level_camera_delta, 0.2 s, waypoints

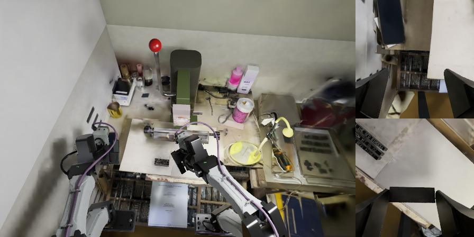R 58 855 328, -32 79 52, 83 -3 56, 69. L -293 833 347, 3 71 70, 100 -1 -4, 87. Camera 947, 2 84 54, 100 -2 0

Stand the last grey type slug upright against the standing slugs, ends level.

R483490480486454485490 L500500500500500500501
